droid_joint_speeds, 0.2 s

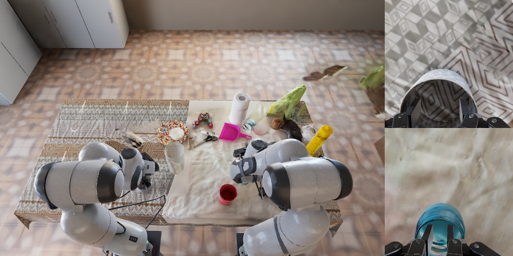R joints 9 1 -3 -163 1 163 -13, 360 -265 44, 0 0 -100, 30 -96 0, 21. L joints -13 -2 13 -171 4 169 38, 315 293 35, 0 0 -100, -68 -73 0, 52. Camera -153 -9 1253, 57 3 -82, 3 -100 -2

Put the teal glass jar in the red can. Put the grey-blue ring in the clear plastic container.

[0.01, -0.09, -0.02, -0.02, -0.02, -0.06, 0.04, 0.40, 0.00, 0.02, 0.00, 0.03, 0.01, -0.02, -0.01, 0.00]
